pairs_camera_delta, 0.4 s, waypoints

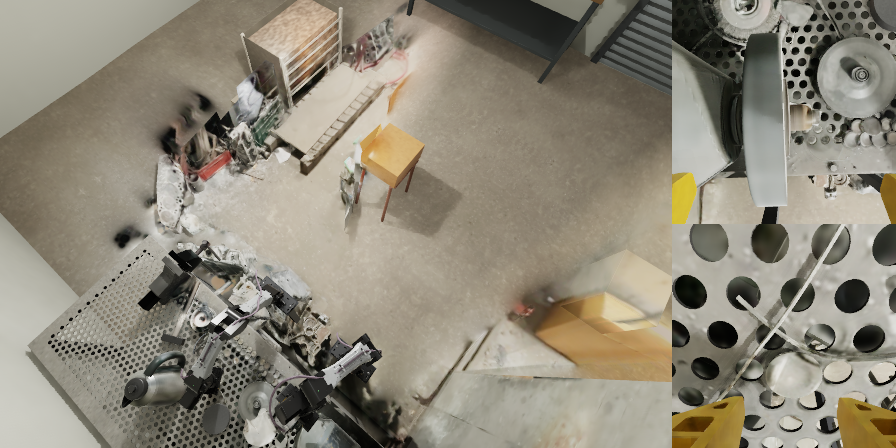R -510 672 1454, 0 40 92, 13 -91 40, 46. L -145 649 1165, -31 68 67, -76 -60 26, 94. Camera 1639, 0 -40 -92

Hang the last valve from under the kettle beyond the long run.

R: position x=+0 y=+7 z=+26 rotation rx=+0.3 ry=+1.1 rz=+1.7 grip=+1 | L: position x=+0 y=+0 z=+0
